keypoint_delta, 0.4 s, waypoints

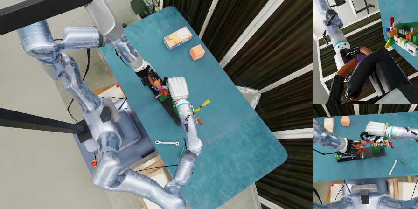R 38 721 263, -79 57 20, -6 -40 91, 14, tips -34 96 110, -57 110 137, -43 77 79, -57 76 66, -73 78 56. L 14 703 258, 79 16 -59, 12 91 40, 30, tips 14 93 121, 35 125 142, 30 83 80, 44 81 69, 59 84 56. Camera 1051, 0 97 24, 100 0 0

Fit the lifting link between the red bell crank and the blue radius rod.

R501500500500495513502507487t500500500 L500500500502508503500493497t500500500i500501500
